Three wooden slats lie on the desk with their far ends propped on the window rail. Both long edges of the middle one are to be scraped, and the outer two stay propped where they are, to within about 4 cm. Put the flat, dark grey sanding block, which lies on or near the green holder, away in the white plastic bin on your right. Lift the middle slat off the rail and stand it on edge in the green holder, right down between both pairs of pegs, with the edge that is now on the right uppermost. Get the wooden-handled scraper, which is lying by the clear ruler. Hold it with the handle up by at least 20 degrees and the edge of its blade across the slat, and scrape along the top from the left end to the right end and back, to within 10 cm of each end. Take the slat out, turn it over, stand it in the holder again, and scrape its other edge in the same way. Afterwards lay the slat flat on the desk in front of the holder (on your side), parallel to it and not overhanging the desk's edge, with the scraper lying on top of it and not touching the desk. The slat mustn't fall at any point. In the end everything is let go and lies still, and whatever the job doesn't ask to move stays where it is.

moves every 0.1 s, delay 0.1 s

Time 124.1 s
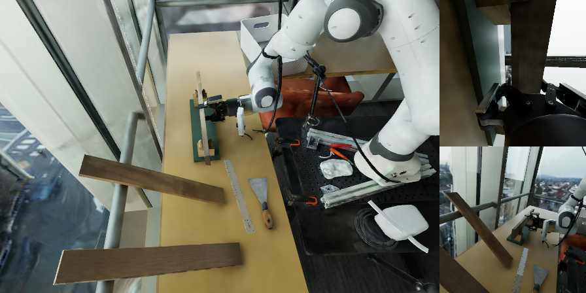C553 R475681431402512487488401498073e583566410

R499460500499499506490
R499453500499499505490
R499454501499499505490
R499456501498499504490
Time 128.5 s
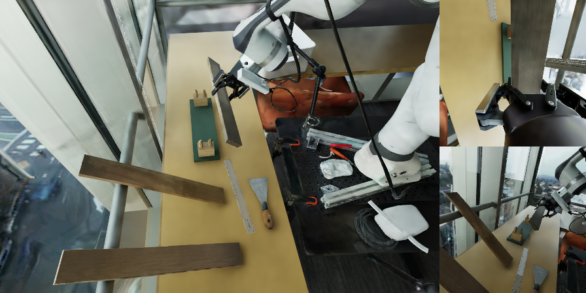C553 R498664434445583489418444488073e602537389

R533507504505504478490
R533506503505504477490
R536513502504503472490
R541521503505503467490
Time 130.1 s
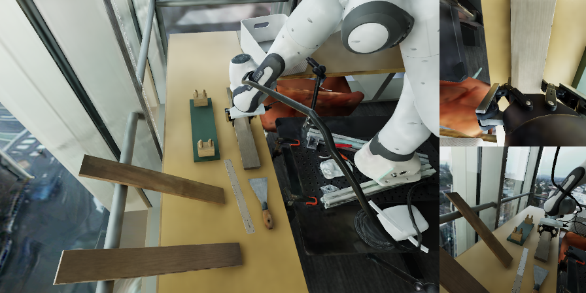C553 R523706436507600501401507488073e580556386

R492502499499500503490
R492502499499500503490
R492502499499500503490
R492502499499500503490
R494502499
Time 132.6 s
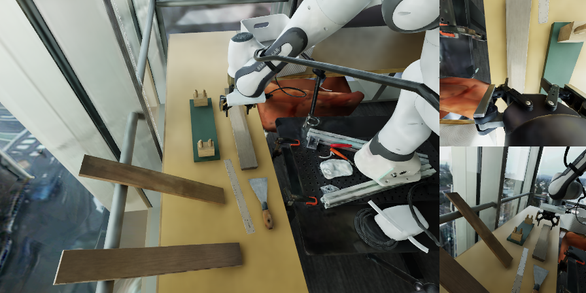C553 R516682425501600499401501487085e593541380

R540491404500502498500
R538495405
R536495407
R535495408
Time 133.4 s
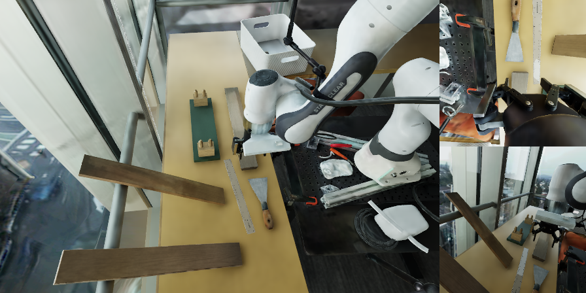C553 R528679369502600498401501486085e609531366

R532495414
R531496415
R529501422
R527506428502501501500
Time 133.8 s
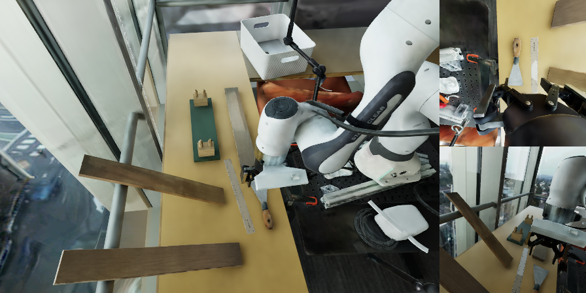C553 R533678341501600497401500487085e612530361

R522521446
R517535462
R512553482503502499500
R507566495503502499500
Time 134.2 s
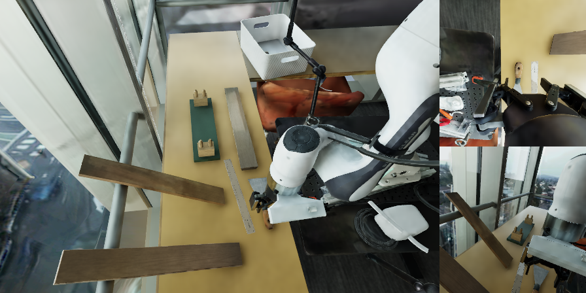C553 R538682322499600497401498486085e611532355

R504565501502503498500
R503560502502503498500
R502546501
R502534501
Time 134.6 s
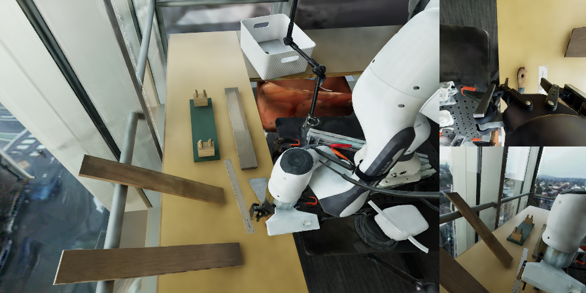C553 R539698322499600499401499487085e600540348

R502520500
R503510500
R504504500
R504501501
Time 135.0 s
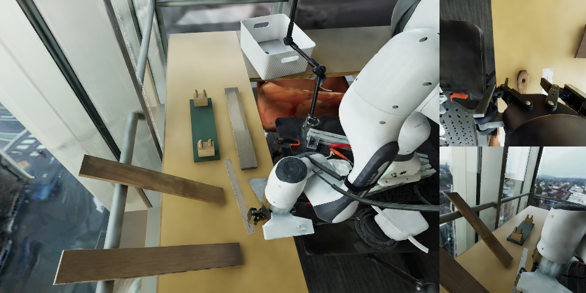C553 R539705321499600499401499487085e595544345

R505501502
R506501502
R506501502
R506501502
R505501502
R503500501
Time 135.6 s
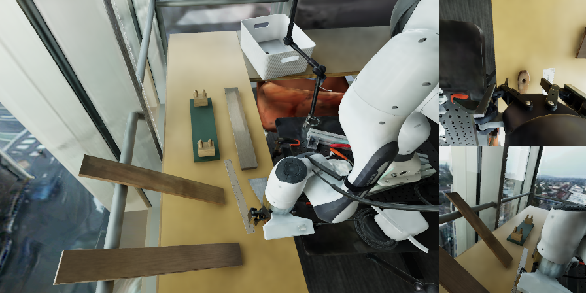C553 R539705321500600499401500487085e595544345

hold
hold
hold
R500499500500500500460
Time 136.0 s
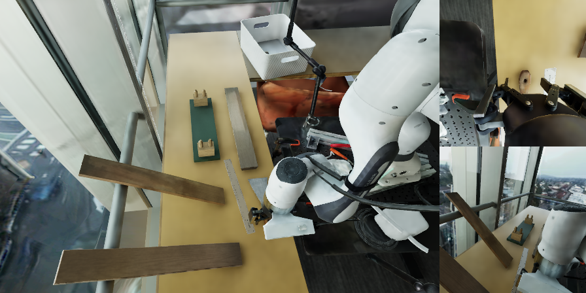C553 R540705322500600499401500488085e595544345

R500499500500499500460
R500499500500499500460
R500499500500499500460
R500498500500499500460
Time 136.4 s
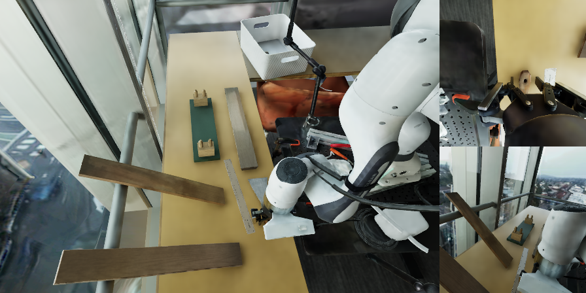C553 R540705322500600499401500488056e595544345

R500498500500500500460
R500498500500500500460
R501499501500500500469
R501491501500500500469
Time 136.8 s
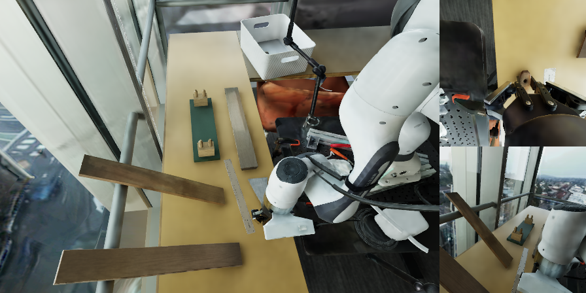C553 R540705321500600499401500488031e595544345

R501483501500500500469
R500464502
R500447504
R497437518
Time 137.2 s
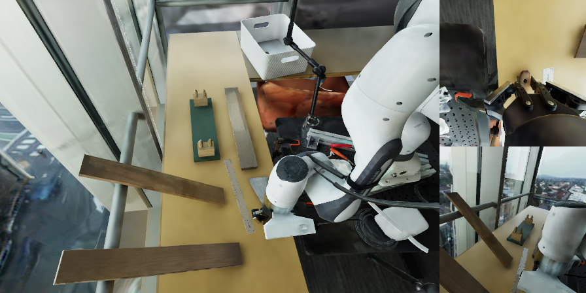C553 R540702321501600499401500488031e598542347

R496433531
R493447555
R492462572
R490478586
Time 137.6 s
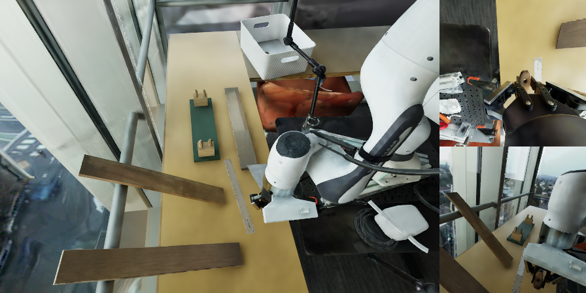C553 R537686329500600499401500489031e607534355

R488488592
R486493593
R485495591
R483494589
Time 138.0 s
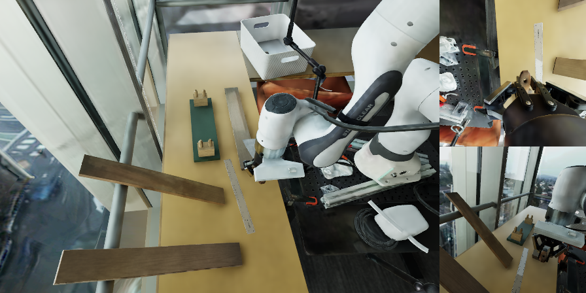C553 R533682356500600499400500490031e610531364

R482494587
R479494586
R477495586
R476499581
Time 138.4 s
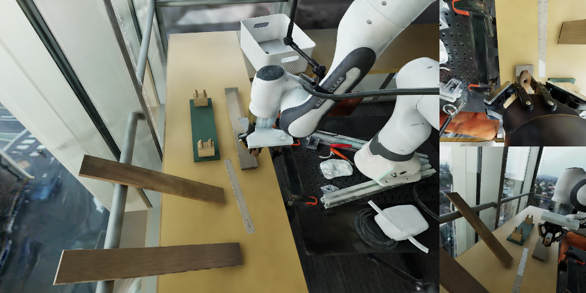C553 R530680384500600499401500490031e609531372

R476504577
R478515562
R480524549
R484538529
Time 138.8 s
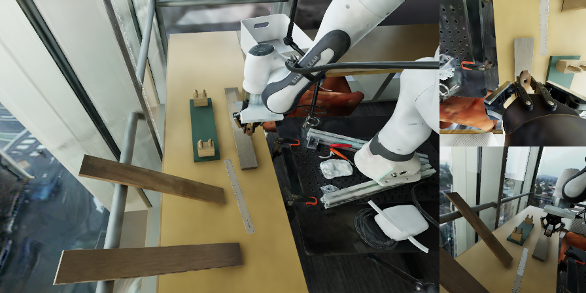C553 R526680406499600499401499490031e605533377

R486547515
R486547506
R486544503
R486535504
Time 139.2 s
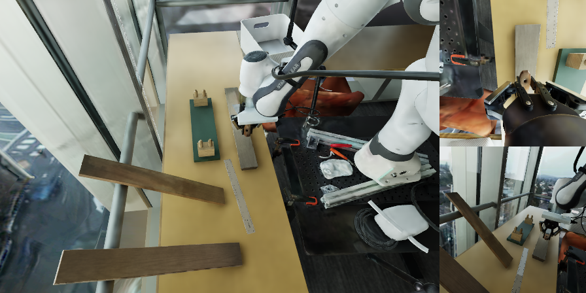C553 R526690410501600498401501489031e596539379

R487527505
R487517506
R488509506
R488505506
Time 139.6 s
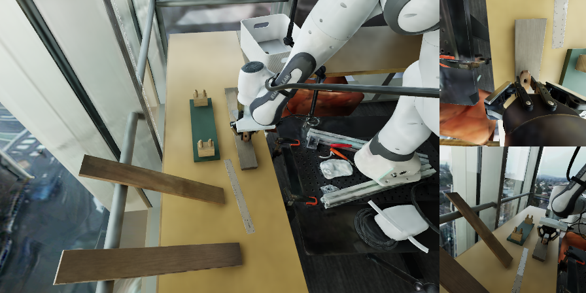C553 R525698410502600498401502489031e591543380

R489503505
R489503504
R490503504
R491503504
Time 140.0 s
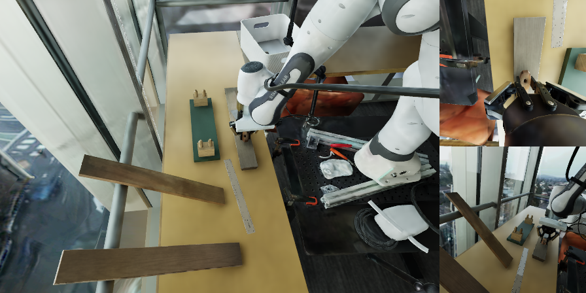C553 R524698410501600499401501489031e590544380

R494503503
R497503502
R499502501
hold
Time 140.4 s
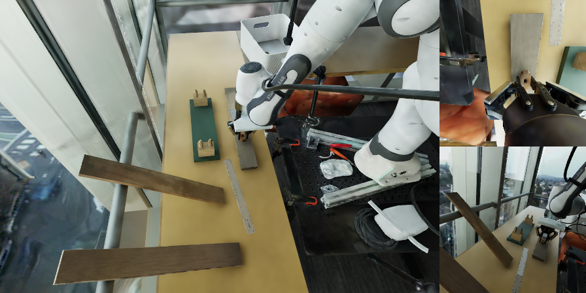C553 R522699411500600499401500488031e589545381

hold
R500498499
R501498499
R501498499
R501498499
R501498499
R501498499
R501498499
R501498500500501500540
R501498500500501500540
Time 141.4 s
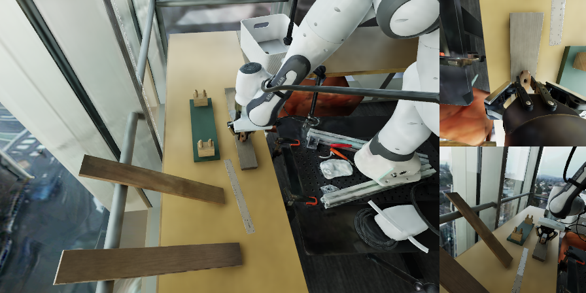C553 R522699411500600499401500488031e588545381

R501498500500501500540
R501498499500501500540
R502491499500501500539
R502485499500501500529
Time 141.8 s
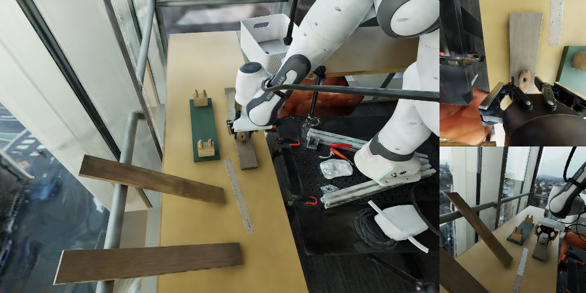C553 R522699411500600499401499488063e589545380

R503469499500501499520
R505455499500501499510
R507442499
R509434499
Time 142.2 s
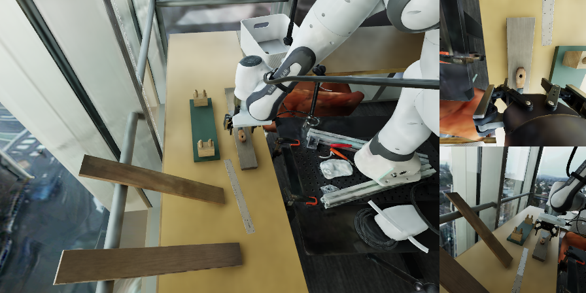C553 R520691412498600499401498488087e593541380

R511439497
R512447496
R512463496501500497500
R512475497501500497500
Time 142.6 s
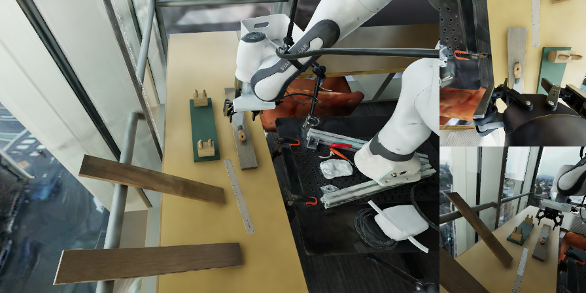C553 R519673412497600498401497488087e605533379

R511489498502501497500
R510497499502501496500
R509502500502501496500
R507503500502500496500
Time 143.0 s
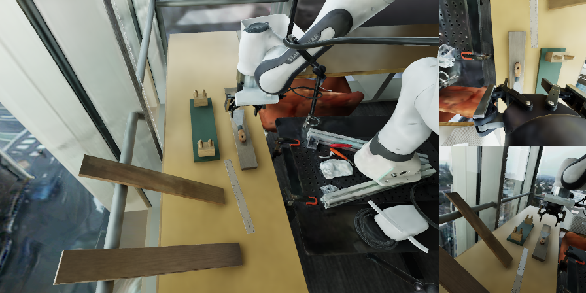C553 R521668411497600498401497489087e610531379

R506502500502500497500
R506502501502500497500
R505502500
R503501500
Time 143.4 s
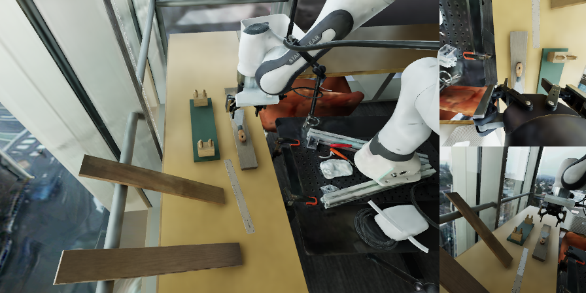C553 R522668411499600499401499489087e610531378

hold
hold
hold
hold
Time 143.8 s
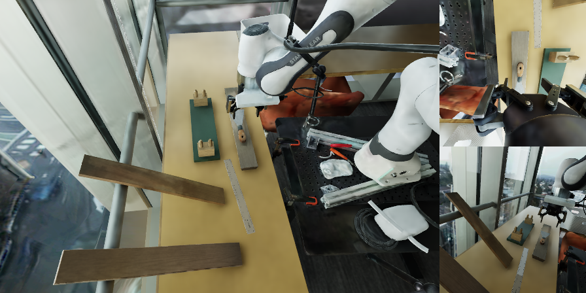C553 R522669411500600499401500489087e610531378

hold
hold
hold
hold
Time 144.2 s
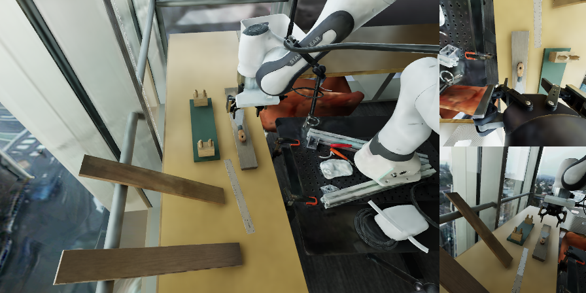C553 R522669411500600499401500489087e610531378

hold
hold
hold
hold
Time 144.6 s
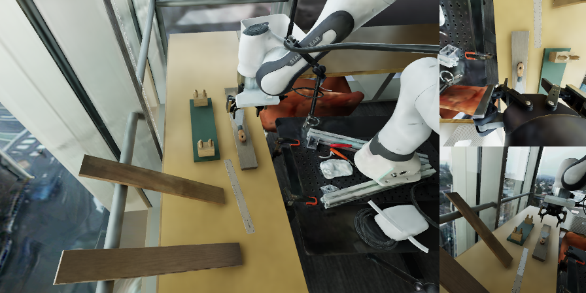C553 R522669411500600499401500489087e610531378

hold
hold
hold
hold
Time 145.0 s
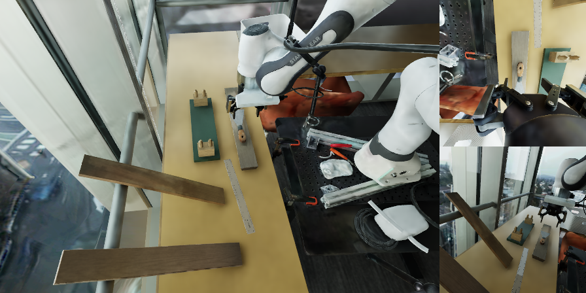C553 R522669411500600499401500489087e610531378

done
